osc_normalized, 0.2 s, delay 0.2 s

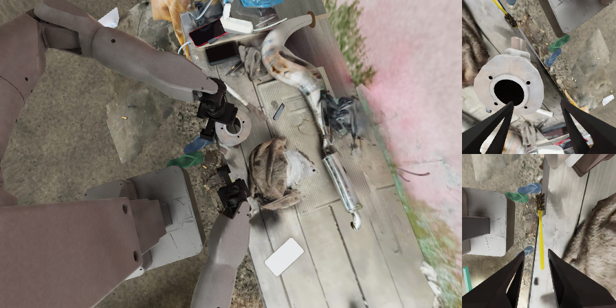R 416 37 50, -3 25 -97, 99 14 0, 40. L 441 287 143, 2 -3 -100, -83 56 -4, 80. Camera 411 32 965, 4 14 -99, 96 -28 0

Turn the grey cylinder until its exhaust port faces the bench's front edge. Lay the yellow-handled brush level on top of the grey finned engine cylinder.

[0.013, 0.001, 0.007, -0.005, -0.007, -0.004, 0.10, 0.000, 0.000, 0.003, 0.004, 0.007, -0.007, -0.77]
